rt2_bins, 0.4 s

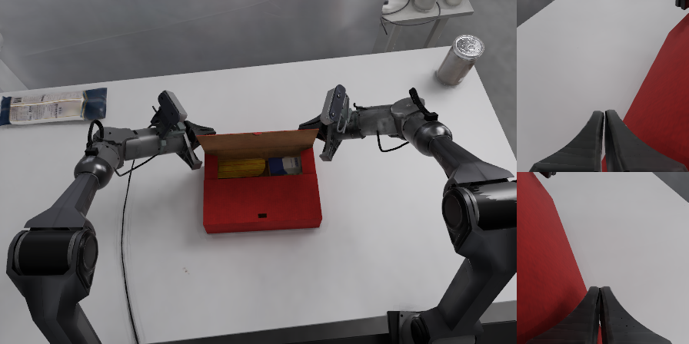R 440 -134 141, 36 76 -54, 90 -43 -1, 0. L 459 80 136, 34 -79 -51, -91 -40 2, 0. Camera -2 3 875, 43 -3 -90, -12 -99 -3

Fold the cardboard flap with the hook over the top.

0 120 129 129 128 130 127 255 120 128 128 128 128 128 254
